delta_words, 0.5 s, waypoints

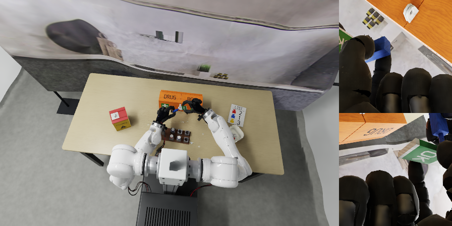R 115 1153 635, -90 43 -11, 22 21 -95, 25, tips -38 -145 185, -22 -176 185, -25 -129 97, -21 -133 86, 2 -125 79. L 56 1189 630, 95 14 27, -25 -15 96, 10, tips -27 138 198, -10 152 189, -20 121 109, -9 124 99, -1 122 84. Camera 1372, 1 89 46, 100 -1 0

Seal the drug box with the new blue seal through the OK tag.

R left 13 down 20 close 25i500499500m500500500l500500500 L right 0 tipaway 0 close 10t500500500i500500500r500500500
